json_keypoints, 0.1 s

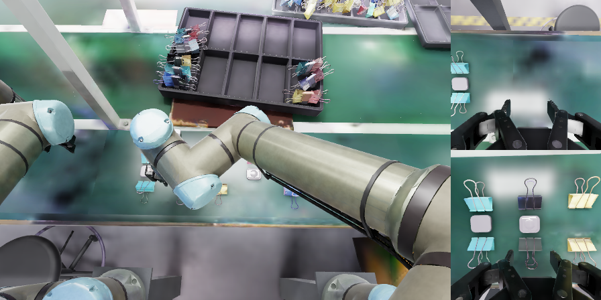R 306 162 71, 0 1 -100, -1 -100 -1, 65. L 376 487 142, 0 0 -100, 0 100 0, 65. Camera 81 18 777, 43 1 -90, 2 -100 0
{"right": {"points": [305.8, 160.6, 191.3, 306.2, 204.1, 71.7, 305.1, 119.4, 70.9]}, "left": {"points": [376.2, 486.8, 262.4, 376.0, 529.1, 142.3, 376.4, 443.9, 142.5]}}

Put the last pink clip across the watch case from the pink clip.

{"right": {"points": [333.4, 133.0, 192.6, 336.5, 176.4, 73.1, 330.3, 92.0, 72.2]}, "left": {"points": [376.0, 486.8, 262.3, 375.8, 529.4, 142.3, 376.2, 443.9, 142.4]}}
